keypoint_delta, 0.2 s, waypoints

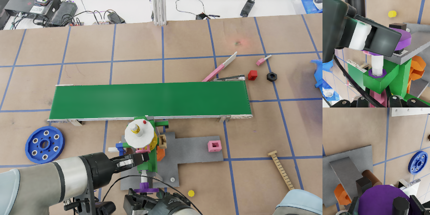R -67 554 16, -50 79 37, -85 -52 -4, 72. L -78 549 100, 63 70 33, -73 68 -3, 22. Camera 807, -4 91 41, 100 5 0

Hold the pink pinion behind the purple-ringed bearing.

R499500506467479497534520500 L500501500516485500486514498
